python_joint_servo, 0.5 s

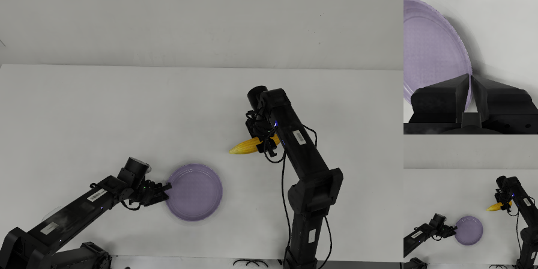R joints 17 118 114 -85 1 88, 379 -196 103, -2 0 -100, 95 32 -2, 45. L joints -26 78 39 -30 27 -41, 206 109 28, 8 -55 -83, -15 82 -55, 3. Camera -10 -22 901, 47 2 -88, 2 -100 -1
right.servo_j([0.292, 2.065, 1.982, -1.488, 0.020, 1.528])
right.gripper.move(0.045)
left.servo_j([-0.453, 1.357, 0.675, -0.518, 0.478, -0.715])
left.gripper.move(0.003)

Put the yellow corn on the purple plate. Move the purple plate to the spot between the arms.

right.servo_j([0.546, 1.964, 1.861, -1.472, 0.023, 1.785])
right.gripper.move(0.000)
left.servo_j([-0.450, 1.358, 0.661, -0.505, 0.469, -0.717])
left.gripper.move(0.020)
